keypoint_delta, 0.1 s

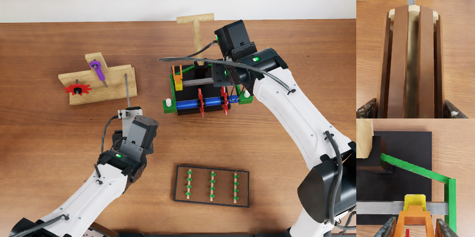R 118 699 415, -6 87 49, 99 0 12, 27. L -147 804 279, -18 75 63, 98 12 15, 43. Camera 881, -2 93 37, 100 2 0

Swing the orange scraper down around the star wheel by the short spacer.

R492500499502500499493500498 L498501503489500497511503500
